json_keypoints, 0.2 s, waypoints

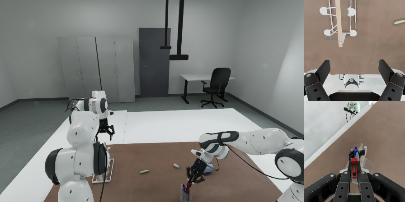R 299 -107 138, -42 59 -69, 81 59 1, 12. L 513 436 337, -15 -3 -99, 5 -100 3, 88. Camera -411 180 976, 93 -7 -36, -7 -100 0
{"right": {"points": [350.0, -177.4, 221.0, 286.0, -116.6, 138.1, 312.2, -97.5, 138.3]}, "left": {"points": [531.4, 440.0, 455.4, 516.0, 381.9, 338.3, 510.5, 489.7, 335.4]}}

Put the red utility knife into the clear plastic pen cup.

{"right": {"points": [344.7, -180.3, 206.0, 287.1, -115.2, 122.7, 303.4, -103.1, 123.3]}, "left": {"points": [531.3, 440.0, 455.5, 516.0, 381.9, 338.4, 510.5, 489.7, 335.4]}}
